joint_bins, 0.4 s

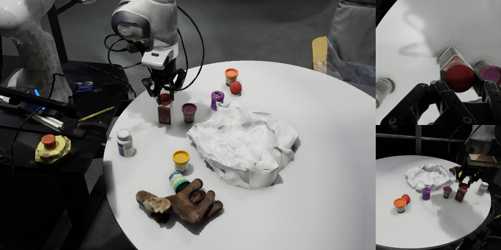R joints 3 2 3 -158 -1 160 55, 386 37 103, -1 0 -100, 76 65 0, 44. Camera 701 -905 906, -18 71 -68, 97 25 0

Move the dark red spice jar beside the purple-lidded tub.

127 128 129 128 128 128 128 10
